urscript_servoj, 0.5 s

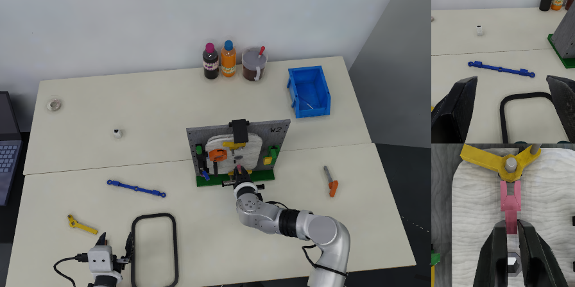R joints -99 -43 106 -4 -55 15 53, 420 -55 140, 86 4 -51, -4 100 0, 9. L joints 31 51 50 -44 -73 43 2, 251 278 180, 94 -8 -33, -8 -100 1, 61. Camera 79 22 1017, 44 -2 -90, -8 -100 -2
servoj([-1.7203, -0.7456, 1.8583, -0.0648, -0.9657, 0.2698, 0.9201]) # right
rq_move(227) # right
servoj([0.5349, 0.8900, 0.8772, -0.7671, -1.2741, 0.7552, 0.0342]) # left
rq_move(66) # left

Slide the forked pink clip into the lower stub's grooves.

servoj([-1.7017, -0.7359, 1.8633, -0.0553, -0.9741, 0.2758, 0.9133]) # right
rq_move(255) # right
rq_move(63) # left
